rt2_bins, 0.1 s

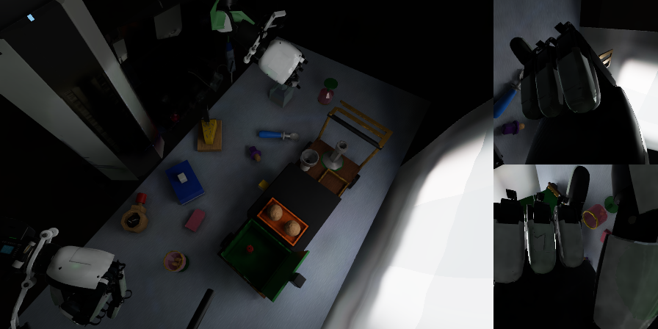R 394 -327 150, 25 -25 -94, -70 -71 0, 35, tips 39 97 68, 40 38 74, 23 74 8, 39 72 -5, 53 72 -17. L 311 403 119, 2 17 -99, 100 -1 2, 54, tips 28 -111 74, 30 -32 77, 19 -74 9, 32 -73 -5, 47 -73 -20. Camera 578 -108 717, -26 32 -91, 77 63 0

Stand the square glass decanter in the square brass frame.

0 128 128 128 128 128 128 148 128 128 128 128 128 128 128 128 128 128 128 128 128 128 128 128 129 126 128 128 128 115 128 128 128 128 128 128 128 128 128 128 128 128 128 128 128
